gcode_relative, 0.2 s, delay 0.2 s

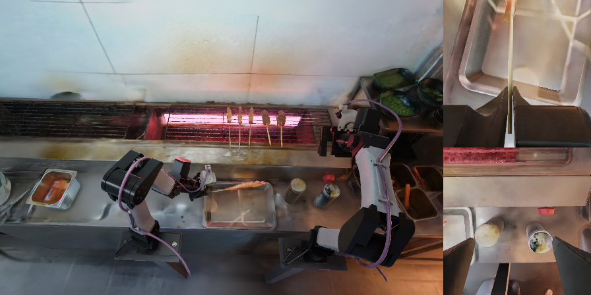R 311 -351 347, 63 1 -78, 1 -100 0, 87. L 225 105 116, 19 -77 -61, -97 -25 1, 5. Camera -176 30 1063, 56 2 -83, 4 -100 0

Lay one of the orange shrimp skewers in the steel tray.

T1 G91 G1 X0.0 Y0.0 Z0.0 A0.0 B0.0 C0.0 S87.0
T2 G91 G1 X-3.0 Y-1.5 Z-21.3 A0.3 B0.5 C-0.5 S0.0
